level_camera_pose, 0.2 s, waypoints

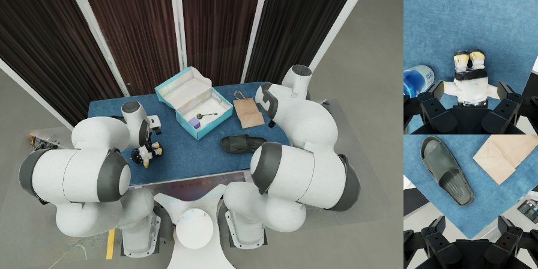R 349 893 554, 0 100 0, 55 0 84, 85. L -279 1012 485, 0 100 0, 36 0 -93, 85. Camera 1133, -1 88 47, 100 1 0
R587723389500600500555500584085 L430753371500600500536500407085

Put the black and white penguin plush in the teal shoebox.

hold
